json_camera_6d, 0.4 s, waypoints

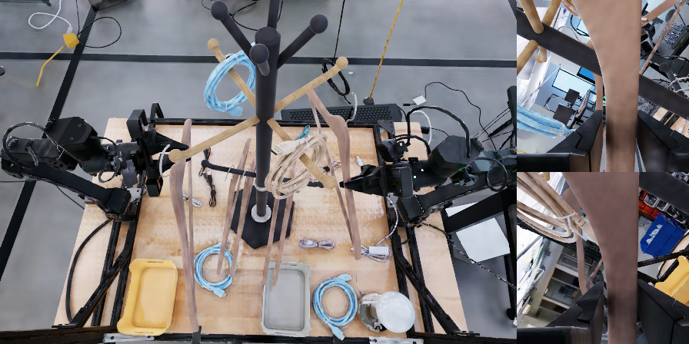R 181 27 633, -99 13 -5, -6 -8 99, 19. L -149 -38 629, 100 -6 3, 3 81 59, 18. Camera 1026, 0 -42 -91
{"right": {"position": [0.181, 0.027, 0.633], "rotation": [-0.129, -0.987, -0.090, -0.062, -0.083, 0.995], "gripper": 0.019}, "left": {"position": [-0.149, -0.038, 0.629], "rotation": [0.061, 0.587, -0.807, 0.028, 0.807, 0.589], "gripper": 0.018}}

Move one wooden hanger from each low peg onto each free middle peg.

{"right": {"position": [0.166, 0.012, 0.624], "rotation": [-0.216, -0.972, -0.095, -0.111, -0.072, 0.991], "gripper": 0.000}, "left": {"position": [-0.124, -0.040, 0.625], "rotation": [0.202, 0.572, -0.795, 0.104, 0.795, 0.598], "gripper": 0.000}}
